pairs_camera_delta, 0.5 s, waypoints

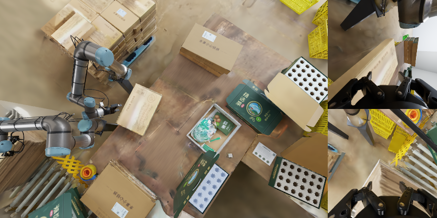R -1149 290 1040, -12 20 97, -9 97 -21, 87. L -419 -14 1254, 71 -22 66, 51 -48 -71, 87. Camera 1547, 0 -16 -99

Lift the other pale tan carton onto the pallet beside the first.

R: position x=-1 y=+0 z=+0 rotation rx=+0.1 ry=+0.0 rz=+0.2 | L: position x=-29 y=-43 z=+127 rotation rx=+13.2 ry=+36.9 rz=+19.1 grip=+1
